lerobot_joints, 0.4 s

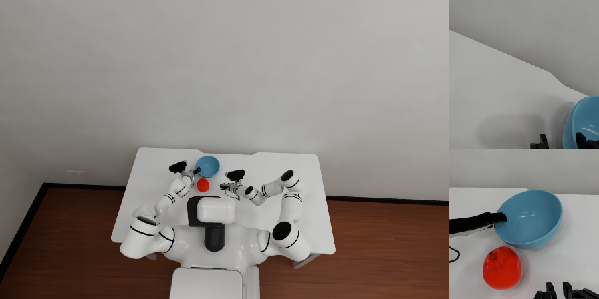R joints 67 92 -3 83 -3 -29 -49, 407 -2 89, 49 46 -74, 38 -88 -30, 17. L joints -31 -117 113 58 2 -32 -72, 520 176 60, 70 -7 -71, 25 -91 33, 42. Camera -197 -49 1344, 56 3 -83, 3 -100 -2
{"right_j1.pos": 66.9, "right_j2.pos": 92.3, "right_j3.pos": -2.6, "right_j4.pos": 83.1, "right_j5.pos": -3.4, "right_j6.pos": -29.2, "right_j7.pos": -48.9, "right_grip.pos": 27, "left_j1.pos": -30.6, "left_j2.pos": -117.1, "left_j3.pos": 113.5, "left_j4.pos": 57.5, "left_j5.pos": 1.8, "left_j6.pos": -32.0, "left_j7.pos": -71.5, "left_grip.pos": 68}

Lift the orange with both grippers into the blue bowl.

{"right_j1.pos": 66.9, "right_j2.pos": 92.3, "right_j3.pos": -2.6, "right_j4.pos": 83.1, "right_j5.pos": -3.4, "right_j6.pos": -29.2, "right_j7.pos": -48.9, "right_grip.pos": 27, "left_j1.pos": -24.7, "left_j2.pos": -113.5, "left_j3.pos": 115.3, "left_j4.pos": 75.0, "left_j5.pos": -0.6, "left_j6.pos": -43.4, "left_j7.pos": -69.5, "left_grip.pos": 66}
